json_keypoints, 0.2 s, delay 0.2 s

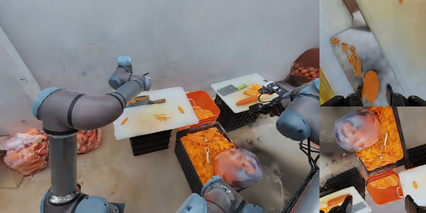R 374 -362 786, 47 3 -88, 1 100 4, 88. L 705 285 503, 6 -1 -100, -97 22 -6, 42. Camera -112 73 1326, 67 1 -74, 5 -100 3
{"right": {"points": [317.8, -365.5, 891.8, 373.3, -415.5, 783.6, 374.4, -308.0, 787.9]}, "left": {"points": [698.0, 286.3, 623.2, 674.9, 291.9, 501.6, 735.3, 278.5, 505.3]}}

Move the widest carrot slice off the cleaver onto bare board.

{"left": {"points": [707.4, 288.2, 597.3, 684.4, 293.7, 475.7, 744.3, 280.5, 479.3]}}
